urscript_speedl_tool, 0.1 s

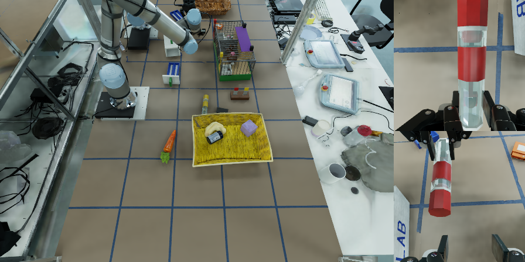R -14 864 1250, 1 78 62, 100 2 -3, 54. L -50 870 1411, 0 100 -1, -100 0 2, 30. Camera 979, 0 87 50, 100 0 0

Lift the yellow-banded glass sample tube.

speedl(in_tool([-0.238, 0.041, -0.137, -0.02, -0.36, 0.02]), a=5) # right
rq_move(98) # right
speedl(in_tool([0.266, 0.082, -0.020, 0.00, 0.00, 0.03]), a=5) # left
rq_move(255) # left
